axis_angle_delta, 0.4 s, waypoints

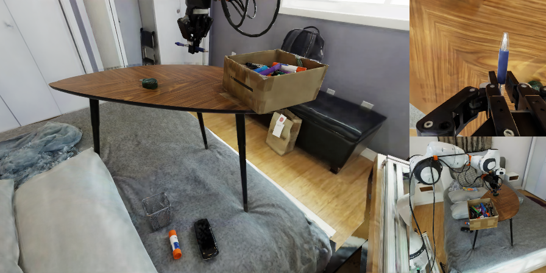R 717 25 124, 13 0 -99, 5 100 1, 11. Camera 304 542 279, 46 -65 -60, -81 -59 2

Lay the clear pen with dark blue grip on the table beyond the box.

position: 4.2 0.5 -5.4; rotation: -0.39 -0.02 0.92 2.1; gripper: 0.0
